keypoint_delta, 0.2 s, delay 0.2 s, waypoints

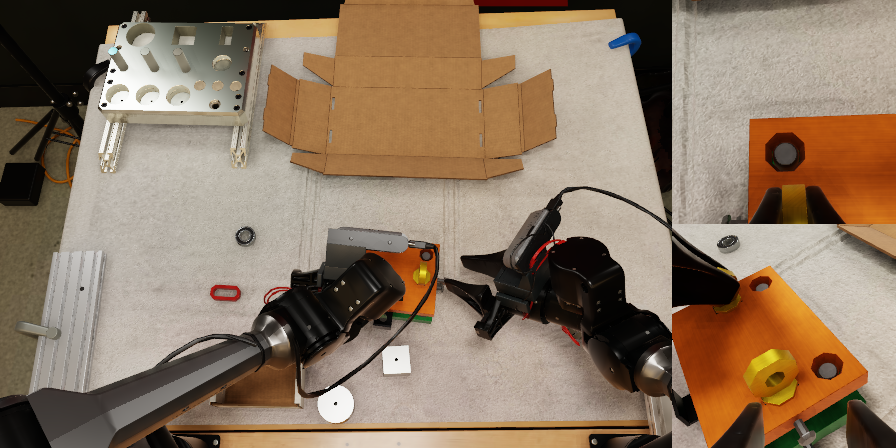R 120 753 226, -74 51 44, 58 16 80, 36. L -26 773 250, 9 77 64, 99 0 -13, 9. Camera 853, -6 93 37, 100 7 0

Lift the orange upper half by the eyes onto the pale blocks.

R488477482544534545562534513 L500500500492500501509500498
